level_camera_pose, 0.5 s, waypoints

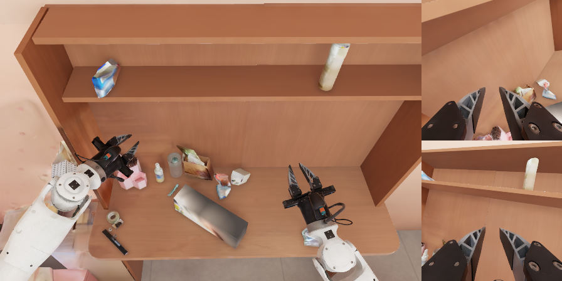R 253 760 504, -29 -22 93, 95 -19 25, 26. L -242 762 608, 47 24 85, 70 49 -52, 27. Camera 1178, 0 78 63, 100 -1 0
R563690376471478593595481525026 L439690402547524585570549448027

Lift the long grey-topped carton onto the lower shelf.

R548734359474495596572433516026 L447731403568523569528580446026
